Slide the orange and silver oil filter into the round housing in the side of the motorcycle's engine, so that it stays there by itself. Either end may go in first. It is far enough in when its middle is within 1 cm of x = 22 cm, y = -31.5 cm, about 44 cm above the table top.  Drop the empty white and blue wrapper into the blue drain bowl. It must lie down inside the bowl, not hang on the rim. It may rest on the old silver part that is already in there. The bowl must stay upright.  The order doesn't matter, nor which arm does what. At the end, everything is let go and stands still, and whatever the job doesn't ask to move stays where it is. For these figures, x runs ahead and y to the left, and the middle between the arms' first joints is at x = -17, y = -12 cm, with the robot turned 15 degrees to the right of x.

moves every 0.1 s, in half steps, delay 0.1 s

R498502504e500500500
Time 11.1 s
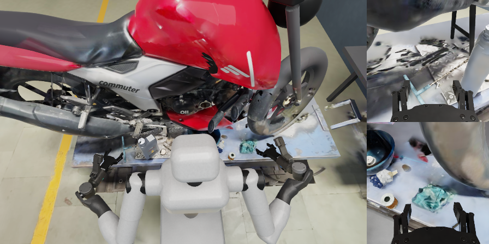C560 R604784368468559574592499540072e578758256 L387781366535527590593503463073e417754248

R493508511e500500500
R483518522500504500500e500500500
R472526533498506500500e500500500
R457534537498504502500e502498500
R449540540498504500500e502498500
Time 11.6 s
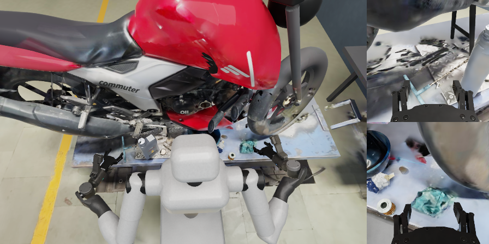C560 R601788373471559575593499536072e578758256 L387781366535527590593503463073e417754248

R441546539496506500500e502498500
R429548537496506500500e502498500
R421548533494506499500e504498500
R416550524494506501500e504498500
R411548515494506499500e502498498
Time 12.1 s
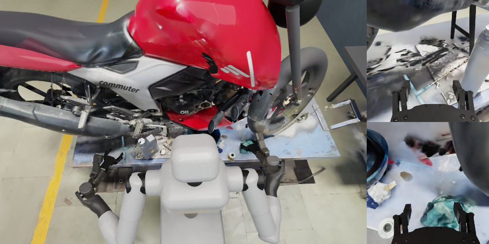C560 R586800383479562575596498529072e579757256 L387781366535527590593503463073e417754248

R411546505492506497500e502498498
R407538499492504499500e502498498
R410534491492504499500e502498500
R417528484492504497500e502498498
R424524478492504497500e502496498
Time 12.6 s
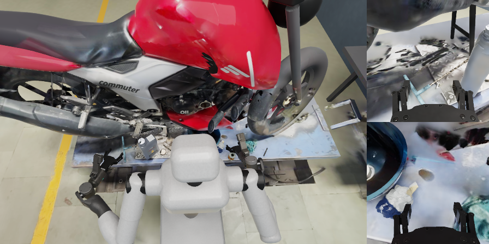C560 R566810384487568572597496522072e579757256 L387781366535527590593503463073e417754248

R433518475492502497500e502498498
R441512474494500497500e502498498
R454508478496500498500e502498498
R466506482496500498500e502498500
R479502489e502500500
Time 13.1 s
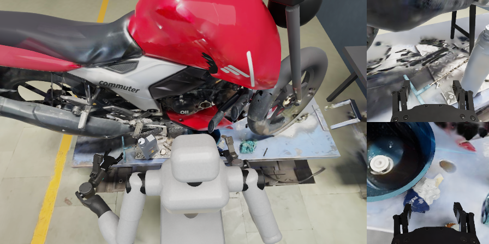C560 R553814378491571569598493520072e580756255 L387781366535527590593503463073e417754248

R489500495e500500500
R496502498
hold
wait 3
R497508506
R495516511
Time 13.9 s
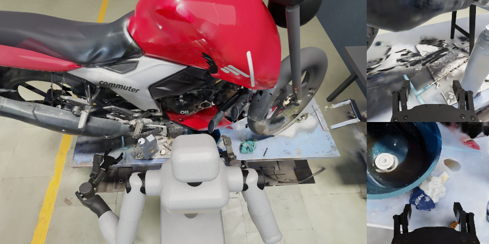C560 R551815378491572569598493520072e580756256 L387781366535527590593503463073e417754248

R492518515
R495514511
R495512511
R495512511
R495512511
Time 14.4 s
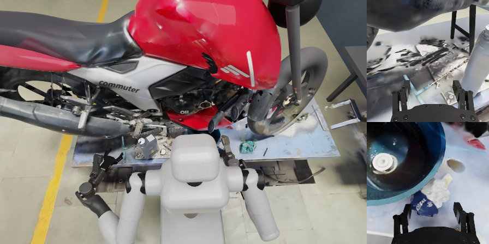C560 R549819380491572569598493520072e579759259 L387781366535527590593503463073e417754248

R497512510
R497510508
R497508508
R497508508
R497504506
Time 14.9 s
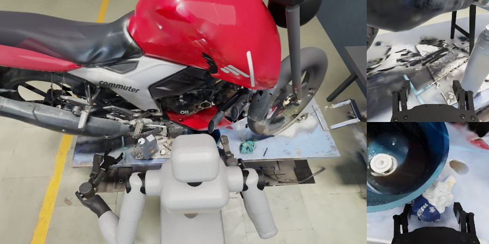C560 R548821382491572569598493520072e578761261 L387781366535527590593503463073e417754248

R500504504
R499504506
R499506506
R497506508
R499506508
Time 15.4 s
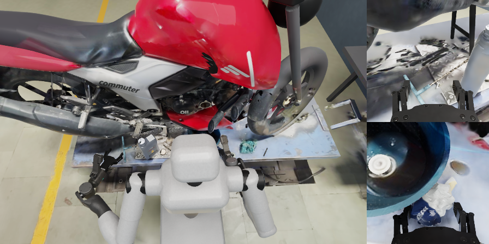C560 R548823384491572569598493520072e578762262 L387781366535527590593503463073e417754248

R499504506
R497506506
R497506506
R497506508
R497506508
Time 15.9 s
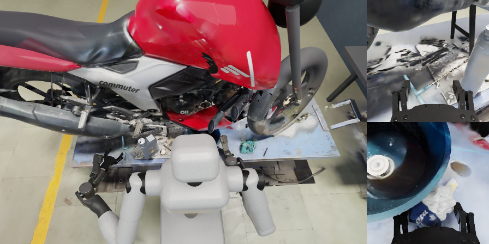C560 R548824385491572569598493520072e577764263 L387781366535527590593503463073e417754248

R497504506
R498500502498502500466
R498500502498502500466
R498500502500500502471
R500500500500500500471
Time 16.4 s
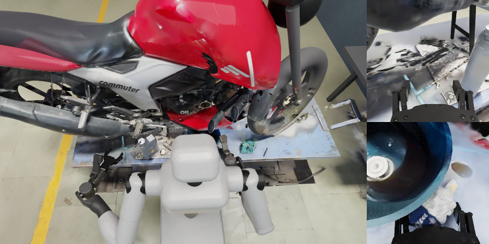C560 R548825386492573568598493519068e577764264 L387781366535527590593503463073e417754248

R500500500500500500471
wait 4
R509492495504500500490
R515484490506502503490
R522484485506502503490
R516488488
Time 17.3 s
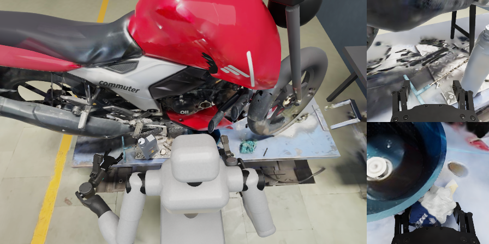C560 R550823385492570571598494518068e577762262 L387781366535527590593503463073e417754248

R516486488506502501490
R513478490510504503490
R516478488510504503490
R513482490508502503490
R507480493508502503490
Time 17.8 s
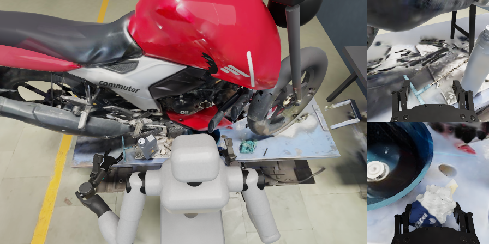C560 R553818382492565576599494515068e578757256 L387781366535527590593503463073e417754248

R502474498510504503490
R502470500512506503490
R502472498512504503490
R498476500510504503490
R495476505510504503490
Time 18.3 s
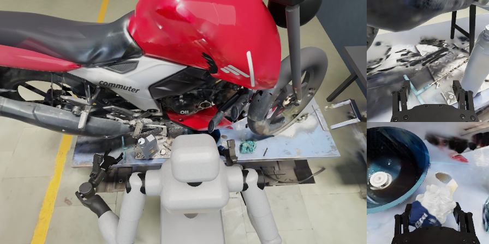C560 R554812382493557582599496512068e577754252 L387781366535527590593503463073e417754248

R493472509512504503490
R493476505510504503490
R487482506508504503490
R482482512506502503490
R480482516508502503490
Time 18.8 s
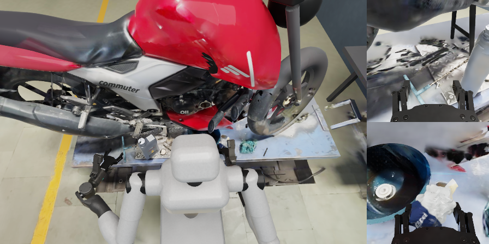C560 R552806384494550587600498508068e574754250 L387781366535527590593503463073e417754248

R484482516508502501490
R482486514506502503490
R482484516506502503490
R482482516508502503490
R486486512506502503490
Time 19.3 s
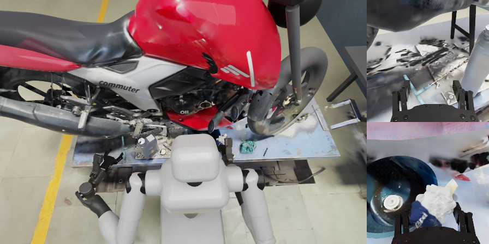C560 R547802388494544590600499507068e572756252 L387781366535527590593503463073e417754248

R493496505
hold
hold
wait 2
R489504511e502510512
R458516533505502505490e511534542
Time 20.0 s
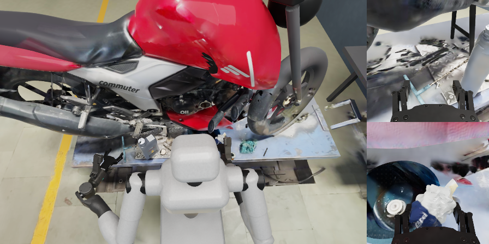C560 R546801389495542590600500506068e571758254 L387781366535527590593503463073e417754248

R423528555511500507490e522554579
R402542562509496505490e531560607
R408544559508496499490e532552617
R434540546507496495490e529536604
R462528528503496494490e519520571
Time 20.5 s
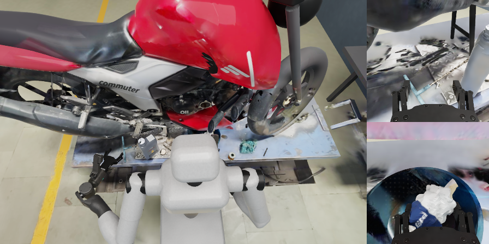C560 R528809402495535593600502505068e576769273 L387781366535527590593503463073e417754248

R485512510e508506529
R496502501
hold
hold
hold
R500502500500502500514
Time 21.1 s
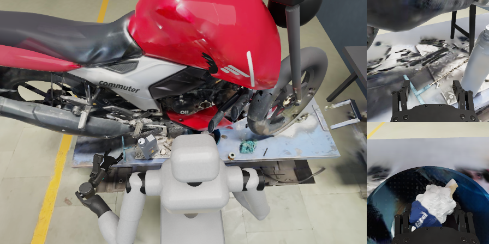C560 R525811405494535594600500506068e579771281 L387781366535527590593503463073e417754248

R500500500500502500506
hold
hold
hold
hold
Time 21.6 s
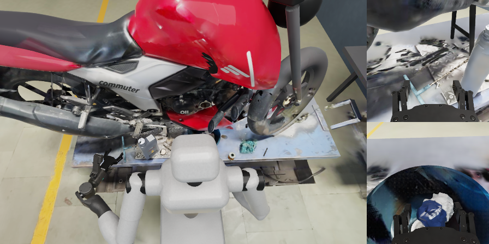C560 R525812405495535594600500505072e578771281 L387781366535527590593503463073e417754248

R500488496506500501500
R501476492510500499500
R500476488508498499500
R499482490506498501500
R499482490508500501500
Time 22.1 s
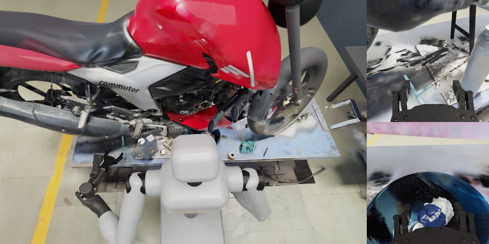C560 R525807404495529596600500505072e579771280 L387781366535527590593503463073e417754248

R500478488508500501500
R500476486508500501500
R501476488508500499500
R500478488508500499500
R500476488510500501500
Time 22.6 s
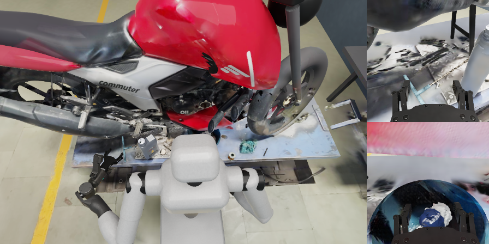C560 R525801401495522598600500505072e581769277 L387781366535527590593503463073e417754248

R500476488510498501500
R501482490506498501500
R501492494
hold
hold
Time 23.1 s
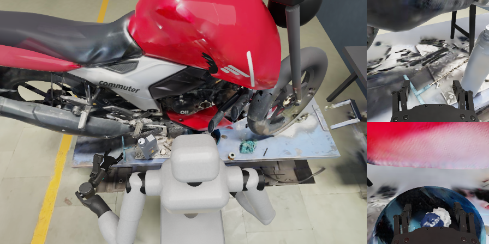C560 R525796399494516599600500506072e582768275 L387781366535527590593503463073e417754248

hold
R502502500e498500498
R506502501e497498492
R516504502498498500500e496494483
R524508503496496500500e495490473
R536510502494494499500e492488467
R544514499492494499500e493484461
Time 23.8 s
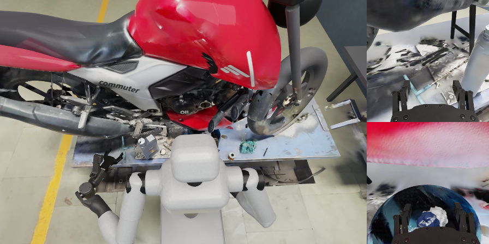C560 R528797399491518598600500509072e582766272 L387781366535527590593503463073e417754248

R555516495490494499500e491480457
R560516485488492499500e490474452
R569516478488490497500e490470448
R574516469489490495500e488466448
R580514460487490494500e488462448
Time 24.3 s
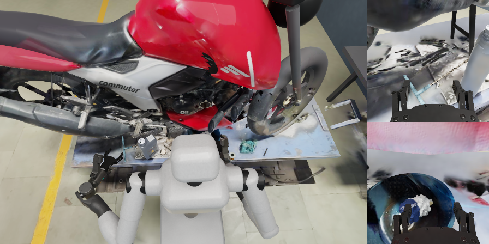C560 R541801396482527595598499519072e579760260 L387781366535527590593503463073e417754248

R579512449485490494500e488458448
R580508441483488494500e488456450
R575506433483488494500e488454452
R571500428483488492500e489452456
R564498425483488494500e491454461
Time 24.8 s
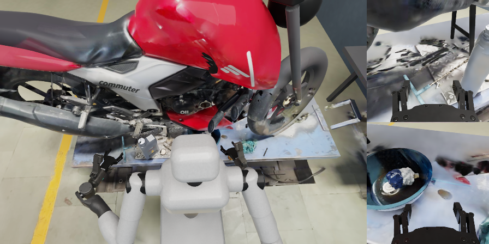C560 R558804381472541586595498532072e577749248 L387781366535527590593503463073e417754248

R557494429483488494500e490456467
R549492432483488494500e491460473
R540488440486490496500e493464477
R530490451488492497500e492470481
R523492463490494497500e494478487
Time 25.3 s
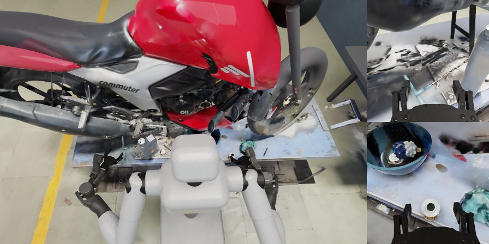C560 R569802363464555576590499543072e575739240 L387781366535527590593503463073e417754248

R515494478494498497500e495486491
R507498491e497494496
hold
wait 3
R495508505
R493518511
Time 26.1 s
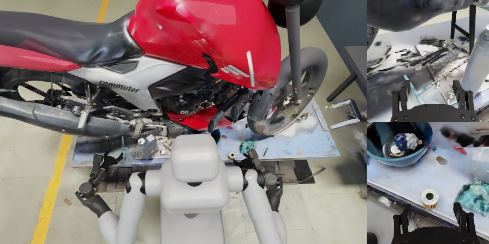C560 R572802359464558573589500545072e574737239 L387781366535527590593503463073e417754248

R492524515
R495518511
R493518511
R492522513
R492524515
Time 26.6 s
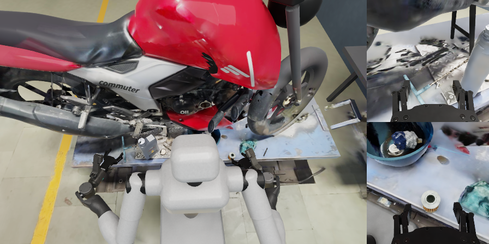C560 R570806362464558573589500545072e575741241 L387781366535527590593503463073e417754248

R494522513
R497514508
R495512507
R495514509
R495514511
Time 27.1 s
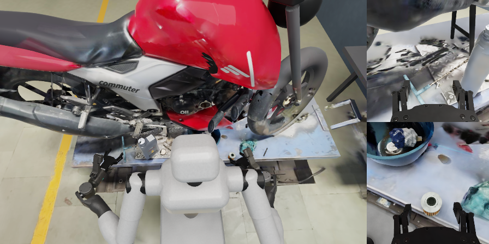C560 R569811365464558573589500545072e576744243 L387781366535527590593503463073e417754248

R497514510
R497514508
R497512508
R497510508
R497506506
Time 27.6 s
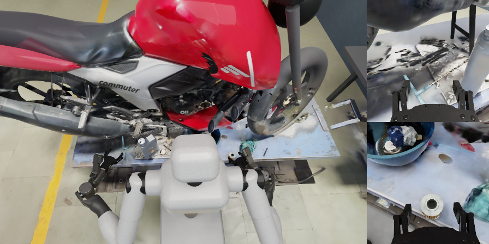C560 R568814367464558573589500545072e576746245 L387781366535527590593503463073e417754248

R498506504
R497508506
R499508506
R499508506
R497508506
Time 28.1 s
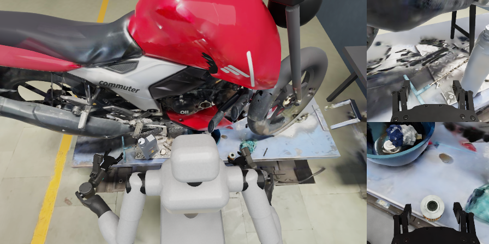C560 R567815368464558573589500545072e576748246 L387781366535527590593503463073e417754248

R497508506
R497508506
R499508506
R497508506
R497508506
